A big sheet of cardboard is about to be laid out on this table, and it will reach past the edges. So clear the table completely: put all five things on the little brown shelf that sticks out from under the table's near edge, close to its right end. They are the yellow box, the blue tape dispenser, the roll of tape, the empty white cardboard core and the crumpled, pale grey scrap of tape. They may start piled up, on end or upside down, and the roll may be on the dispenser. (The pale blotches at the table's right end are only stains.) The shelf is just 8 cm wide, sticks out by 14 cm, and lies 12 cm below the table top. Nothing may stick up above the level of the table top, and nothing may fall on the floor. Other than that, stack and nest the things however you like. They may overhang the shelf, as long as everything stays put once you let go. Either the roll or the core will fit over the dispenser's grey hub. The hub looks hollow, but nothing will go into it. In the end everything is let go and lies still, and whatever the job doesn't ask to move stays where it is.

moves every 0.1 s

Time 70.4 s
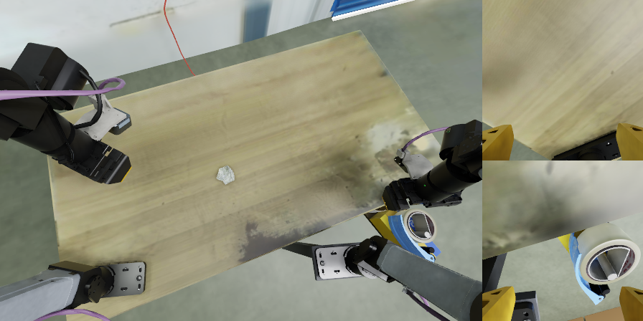C572 R608637272516597483598485509074 L434611286502600500590498456070

R476493522502517504500
R472494522502518504500
R465494528501518505500
R474494521501515504500
R472494519501516504500
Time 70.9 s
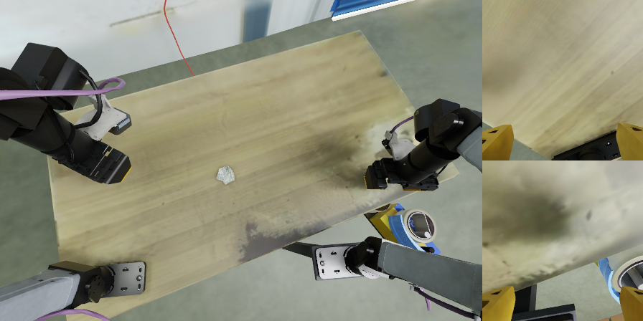C572 R598637281510598483599489494074 L434611286502600500590498456070

R469494518501516504500
R461494523501516505500
R470494517500513504500
R470494516500515504500
R467494516500516504500
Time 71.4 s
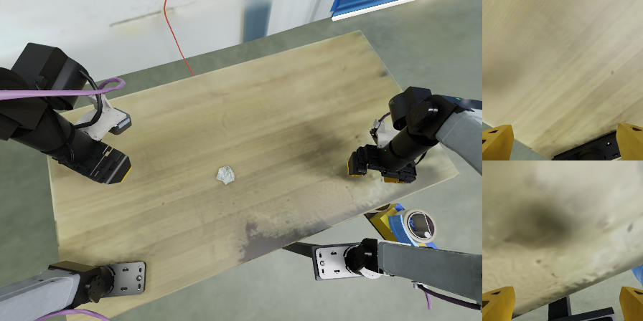C572 R586637288505599484598492481074 L434611286502600500590498456070

R459494520500516505500
R469495515499513504500
R469495514499514504500
R466495515499516504500
R458494518500516505500
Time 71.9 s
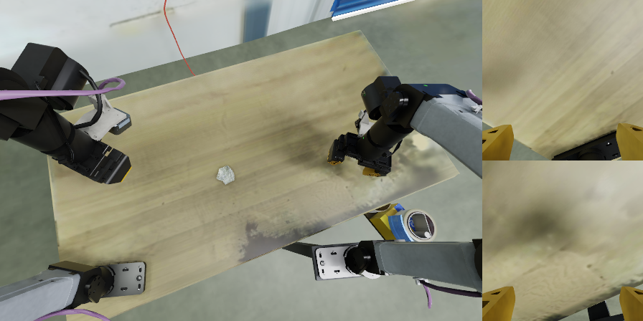C572 R573637295499599485595496468074 L434611286502600500590498456070

R467494514500513504500
R467495512500514504500
R464495513500515504500
R455496515501516504500
R465496514501513504500
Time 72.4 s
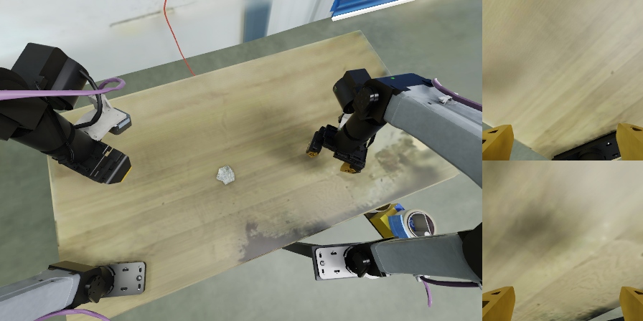C572 R559636297494599485590499456074 L434611286502600500590498456070

R464496512502513504500
R461495512502515504500
R452495512503515505500
R462496512503512505500
R463496511502513505500
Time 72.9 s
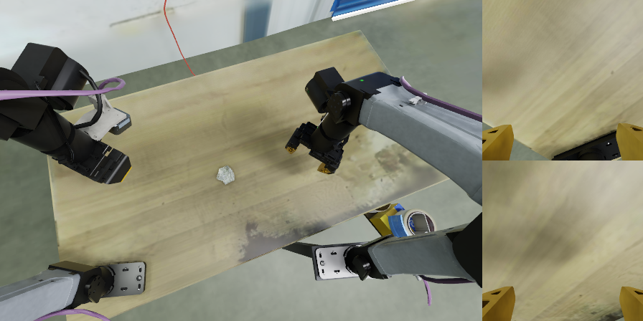C572 R546636298489599487584502445074 L434611286502600500590498456070

R461496511502514505500
R451496511502515505500
R461496510502512505500
R461496510502513505500
R459495509502514505500
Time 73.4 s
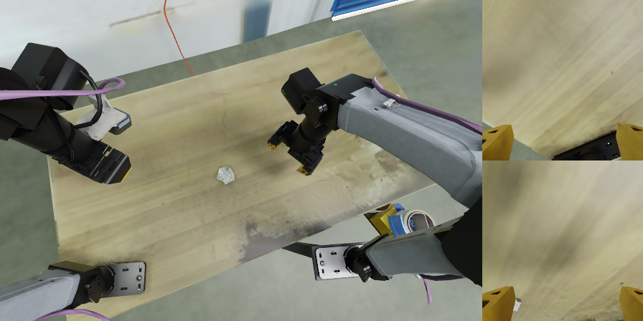C572 R533636299485598490576505435074 L434611286502600500590498456070

R450495508503515505500
R460495508502512505500
R460495507502513505500
R459496505502514505500
R450495502502515505500
